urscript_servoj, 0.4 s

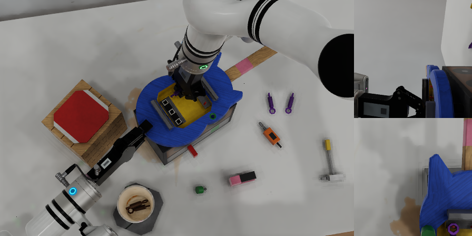R joints 95 89 -6 42 143 -59 -83, 417 -65 162, 1 15 -99, -94 -35 -6, 8. L joints -25 -110 164 28 -32 72 -287, 360 17 151, 54 -84 0, -1 0 -100, 18. Camera 109 15 1037, 28 -6 -96, -22 -97 0
servoj([1.6621, 1.5546, -0.1001, 0.7392, 2.4955, -1.0264, -1.4460]) # right
rq_move(221) # right
servoj([-0.4388, -1.9273, 2.8630, 0.4946, -0.5543, 1.2507, -5.0120]) # left
rq_move(181) # left

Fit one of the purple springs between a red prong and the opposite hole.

servoj([1.7072, 1.5703, -0.1121, 0.7767, 2.4903, -1.0016, -1.3806]) # right
rq_move(255) # right
rq_move(255) # left
